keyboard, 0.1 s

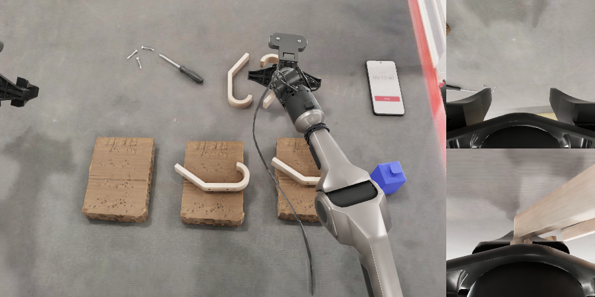R 146 817 636, 5 75 66, -100 1 6, 10. L -427 706 516, 19 81 55, -95 1 31, 85. Camera 868, 0 88 47, 100 0 0

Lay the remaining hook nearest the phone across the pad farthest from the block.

R> x10
